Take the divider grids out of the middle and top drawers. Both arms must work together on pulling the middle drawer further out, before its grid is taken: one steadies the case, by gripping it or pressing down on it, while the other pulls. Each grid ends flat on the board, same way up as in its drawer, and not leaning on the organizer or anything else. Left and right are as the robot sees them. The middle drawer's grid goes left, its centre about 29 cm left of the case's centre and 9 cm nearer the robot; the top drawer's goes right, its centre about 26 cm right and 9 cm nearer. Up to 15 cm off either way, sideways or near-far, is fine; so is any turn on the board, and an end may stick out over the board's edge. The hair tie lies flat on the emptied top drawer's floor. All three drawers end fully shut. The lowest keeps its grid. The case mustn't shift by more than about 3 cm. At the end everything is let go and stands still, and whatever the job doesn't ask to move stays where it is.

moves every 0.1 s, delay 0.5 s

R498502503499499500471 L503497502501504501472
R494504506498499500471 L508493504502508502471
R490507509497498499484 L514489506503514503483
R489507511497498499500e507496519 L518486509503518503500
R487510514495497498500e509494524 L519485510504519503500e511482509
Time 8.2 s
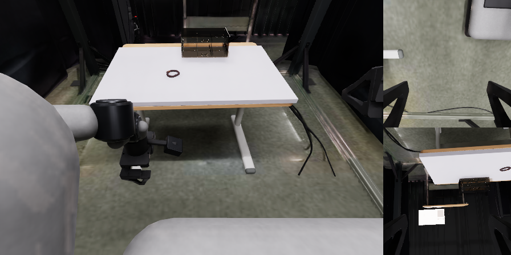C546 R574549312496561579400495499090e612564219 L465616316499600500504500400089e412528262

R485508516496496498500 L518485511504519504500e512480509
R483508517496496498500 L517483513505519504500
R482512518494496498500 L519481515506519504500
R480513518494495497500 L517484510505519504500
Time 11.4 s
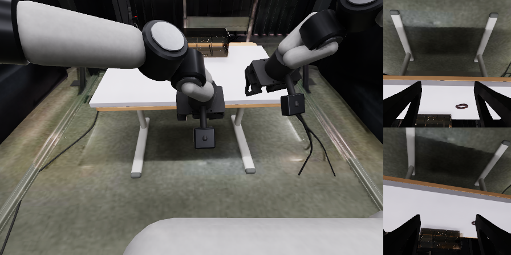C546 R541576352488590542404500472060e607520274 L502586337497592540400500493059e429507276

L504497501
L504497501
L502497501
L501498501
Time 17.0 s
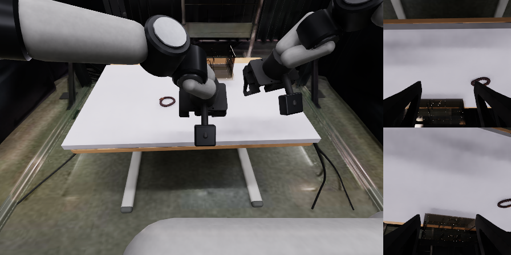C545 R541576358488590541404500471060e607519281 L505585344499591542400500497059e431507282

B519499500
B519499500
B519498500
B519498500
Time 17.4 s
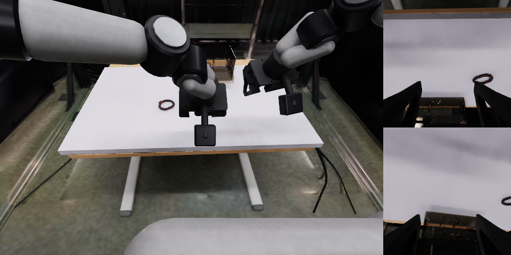C546 R543572359488590541404500471060e608516281 L506581345499591542400500497059e432503283

B519498500
B520498500
B520498500
B520498500
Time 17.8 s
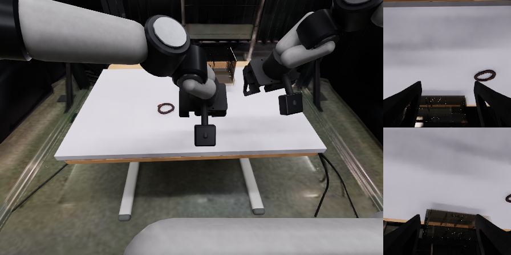C546 R541574360488590541404500472060e606517282 L504583346499591542400500498059e430505284

B520499500
B519499500
B519499499
B519498500
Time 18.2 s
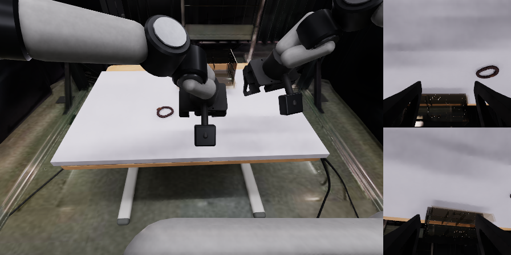C546 R544575359489590541404500472060e608519281 L506584346499591542400500498059e432506284

B519498500
B519498500
B520498500
B520498500
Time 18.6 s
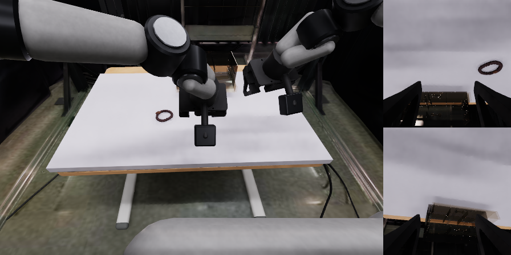C546 R542579352489590541404500472060e606522274 L505587339500591542400500498059e431510278

B520498500
B520499500
B519499500
B519499500
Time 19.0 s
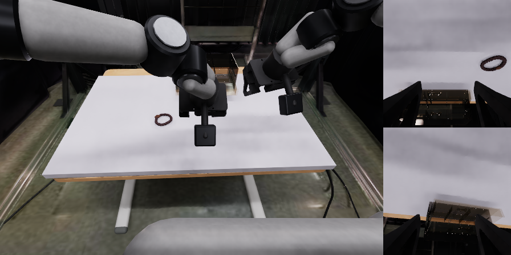C545 R544575358489590541404500473060e609518280 L507584344500591542400500499059e433506283

B519498500
B519498500
B520498500
B520498500
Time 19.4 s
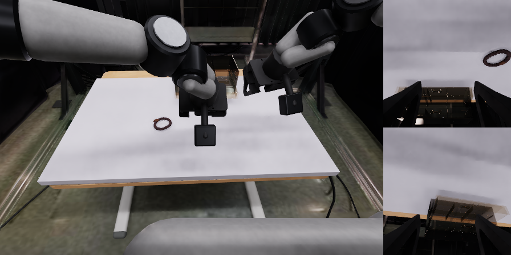C547 R543575357488590541404500471060e608519280 L506584344499591542400500497059e432506281

B520498500
B519498500
B519499500
B519499500
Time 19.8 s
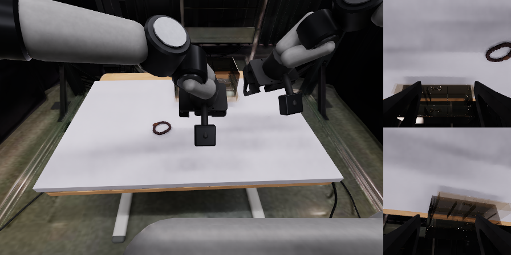C545 R541575363489590541404500473060e606518285 L504584349500591542400500499059e430506288

B519499500
B520498500
B520498500
B520498500
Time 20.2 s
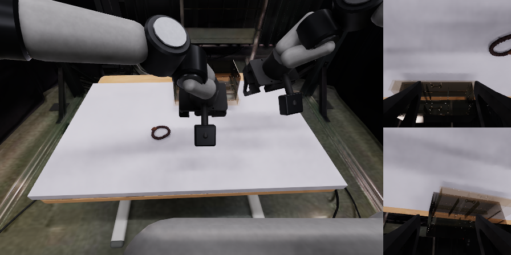C546 R545576358488590541404500472060e610519281 L508584345499591542400500498059e434506283

B520498500
B519498500
B519498500
B519499500
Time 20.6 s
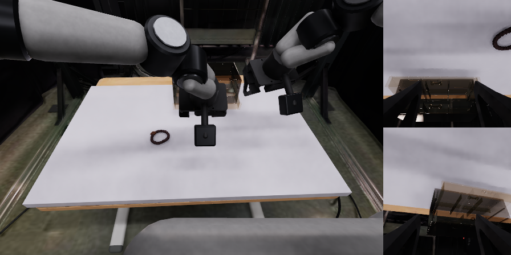C546 R543575354488590541404500472060e607519276 L506584340499591542400500498059e432506278

B519499500
B519499500
B520498500
B520498500
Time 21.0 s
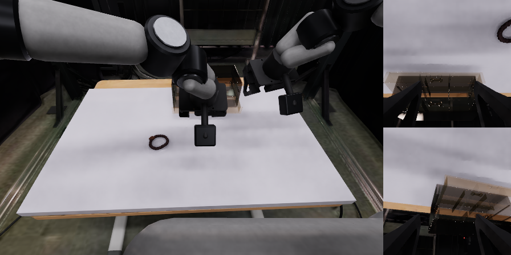C546 R544575359488590541404500471060e610518282 L507584345499591542400500497059e434506283

B520498500
B520498500
B519498500
B519498500
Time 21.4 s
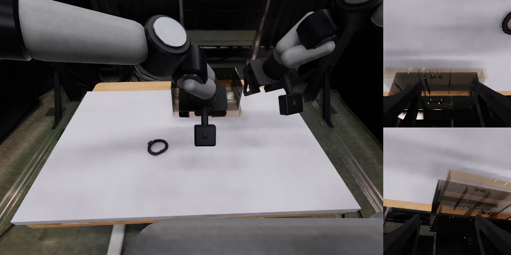C546 R542577357488590541404500471060e607520280 L505585343499591542400500497059e432508280

B519498500
B519499500
B515499500
B510499500
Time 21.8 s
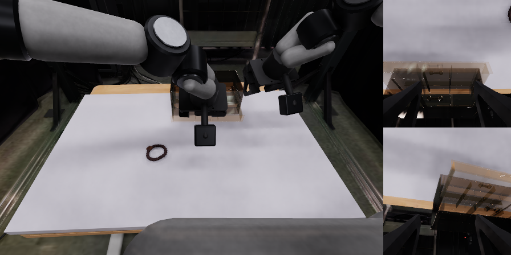C547 R545577356488590541404500472060e610520279 L508585343499591542400500497059e434507281

B505499500
hold
hold
hold
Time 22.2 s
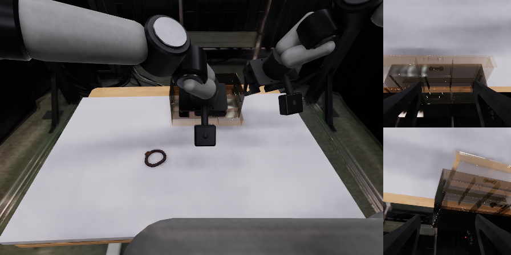C546 R544578360488590541404500472060e609521282 L507587346499591542400500498059e433509284

R495502508 L504510500501499500500
R489505516499500500500 L508520501503499500500
R483508525 L512530501504500501500
R481511528 L512537498503500501500
R483510523 L512529499
R484510522 L507521502502500500500
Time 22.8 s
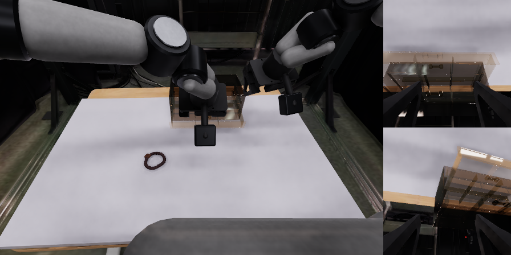C547 R543578357488590541404500472060e607521280 L506587344499591543400500498059e432510282

R484509524499499500500e473493520 L504516506
R485509523e474494518 L503516504
R490505513 L502511502
R492505511 L501509503
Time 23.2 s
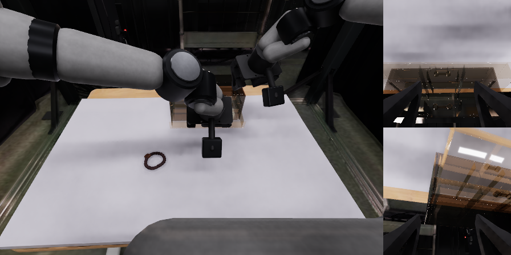C547 R536581366488591541404500472060e599519288 L511597345499588548400499498059e435514288

R494507510 L500509506500500499500
R495509510 L499509506
R497510506 L499508504
R499508506 L500505501
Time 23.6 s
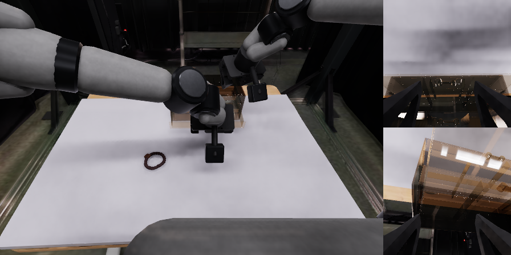C547 R530585374488591539404500471060e590517295 L513602346498587550400499498059e437518291

R500506504 L500503500
R501507502 L500502499
R501505502
R501506502
